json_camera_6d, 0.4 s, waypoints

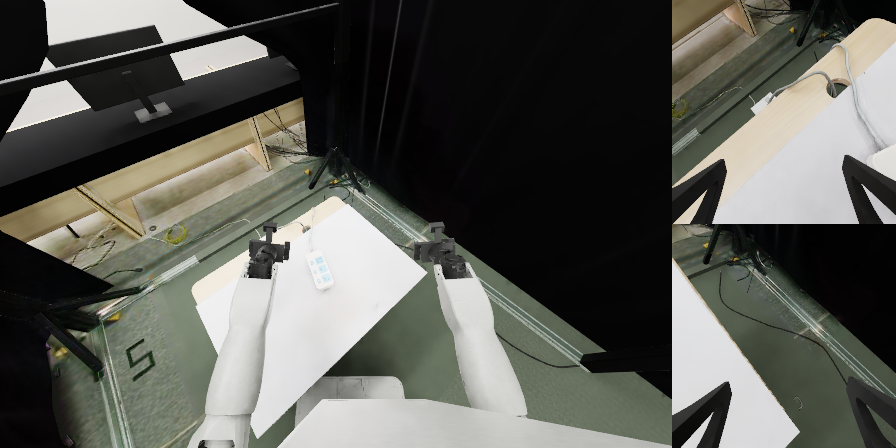R 344 73 846, 6 -27 96, 99 -10 -9, 90. L -237 74 847, -11 -26 96, 98 11 14, 89. Base. Camera 903, -1 -57 -82
{"right": {"position": [0.344, 0.073, 0.846], "rotation": [-0.116, -0.959, -0.259, 0.991, -0.096, -0.091], "gripper": 0.090}, "left": {"position": [-0.237, 0.074, 0.847], "rotation": [0.140, -0.960, -0.241, 0.984, 0.109, 0.141], "gripper": 0.089}, "base": [0.000, 0.000, 0.000]}

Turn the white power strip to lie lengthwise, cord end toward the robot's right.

{"right": {"position": [0.344, 0.073, 0.846], "rotation": [-0.116, -0.959, -0.258, 0.991, -0.096, -0.091], "gripper": 0.089}, "left": {"position": [-0.237, 0.074, 0.847], "rotation": [0.140, -0.960, -0.241, 0.984, 0.109, 0.141], "gripper": 0.089}, "base": [0.015, -0.012, 0.014]}
